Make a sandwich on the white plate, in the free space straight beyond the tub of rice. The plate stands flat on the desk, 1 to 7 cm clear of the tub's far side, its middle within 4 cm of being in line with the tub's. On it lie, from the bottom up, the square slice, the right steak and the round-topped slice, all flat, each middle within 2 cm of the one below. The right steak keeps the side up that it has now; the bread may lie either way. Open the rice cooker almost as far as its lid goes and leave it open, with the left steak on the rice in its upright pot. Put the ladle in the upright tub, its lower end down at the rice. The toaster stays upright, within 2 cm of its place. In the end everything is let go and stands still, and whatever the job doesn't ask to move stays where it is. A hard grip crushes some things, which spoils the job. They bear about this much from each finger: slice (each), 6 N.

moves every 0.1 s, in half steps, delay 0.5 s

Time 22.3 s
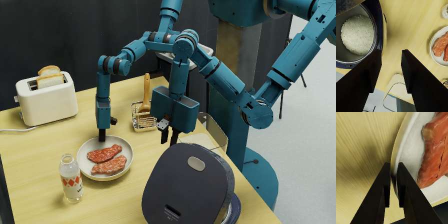C539 R439781554491596473521476405004e485719637 L498723486486598483423500564034e565697491 E497553

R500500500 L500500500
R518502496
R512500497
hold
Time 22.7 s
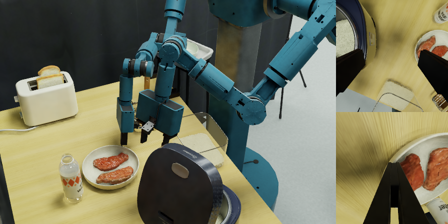C539 R464781547493596473524475406000e490722639 L488729490484597481423500564072e562697495 E497553

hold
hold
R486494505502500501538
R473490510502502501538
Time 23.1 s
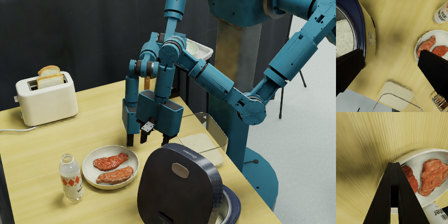C539 R464781548493596473523475406000e490722639 L488729490484597481423500564072e562697495 E497553

R447486518500506500528
R424484526500508500512e430492520
R437490521500506500500e432492522
R454496515502504501500
R477500508
R494500501
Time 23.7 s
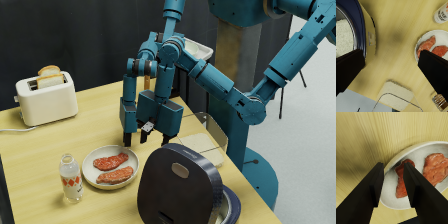C539 R460780549492596473523476406032e487721640 L488729490484597481423500564072e562697495 E497553

hold
hold
hold
R491510496
